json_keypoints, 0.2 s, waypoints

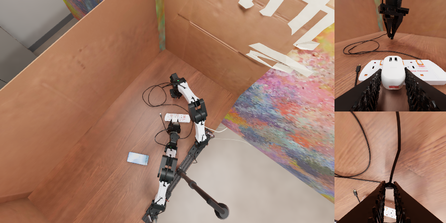R 379 -444 72, 8 4 -100, -59 -80 -8, 15. L 264 -283 46, 55 -81 -23, -83 -56 -1, 44. Camera 137 -11 1314, 17 -23 -96, -79 -61 1
{"right": {"points": [368.9, -449.0, 191.0, 389.1, -429.7, 73.0, 368.5, -457.8, 70.1]}, "left": {"points": [198.7, -185.9, 72.7, 237.7, -300.4, 45.1, 290.6, -264.9, 46.0]}}

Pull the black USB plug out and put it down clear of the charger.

{"right": {"points": [395.7, -465.1, 156.5, 401.2, -456.7, 36.5, 386.8, -470.5, 36.5]}, "left": {"points": [196.1, -179.6, 63.9, 240.2, -288.6, 31.2, 278.4, -264.0, 32.0]}}
